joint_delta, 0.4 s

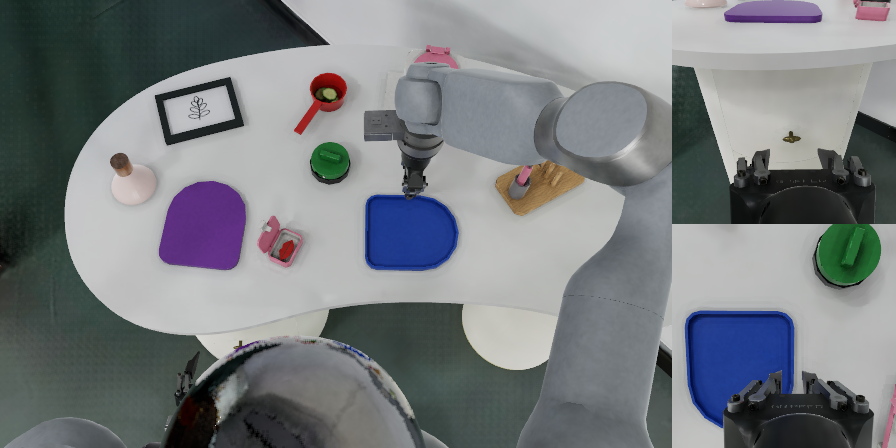R joints 33 78 -112 71 59 -28 -42, 538 -129 37, 0 0 -100, 100 2 0, 24. L joints 96 -45 21 -98 -34 -24 -45, 256 216 -116, 85 -3 -53, -2 -100 1, 60. Camera 2 -20 1143, 39 2 -92, 4 -100 0

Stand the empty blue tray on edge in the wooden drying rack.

R500500500500500500500501 L471480498534485511519501
